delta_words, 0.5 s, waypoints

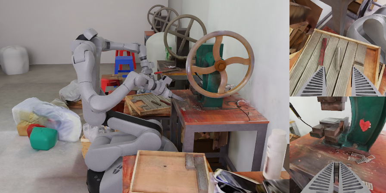R 241 655 1744, 78 50 39, 44 1 -90, 11. L 59 741 2264, 27 90 -33, -77 0 -64, 71. Camera 915, 0 34 94, 100 0 0

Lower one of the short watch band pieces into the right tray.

R left 62 down 25 near 134 cw 7 close 4 L right 0 open 1
